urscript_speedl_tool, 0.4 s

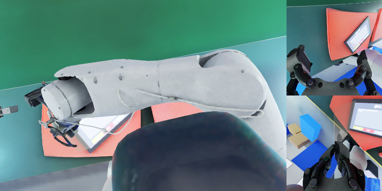R -238 675 -7, -36 87 -34, 64 50 59, 0. L -484 778 71, 44 84 31, 88 -47 4, 120. Camera 958, 0 99 15, 100 0 0

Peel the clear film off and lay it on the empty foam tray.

speedl(in_tool([0.001, 0.001, -0.001, -0.01, 0.00, 0.01]), a=5) # right
rq_move(255) # right
speedl(in_tool([0.000, 0.000, 0.000, 0.00, 0.00, 0.00]), a=5) # left
rq_move(0) # left
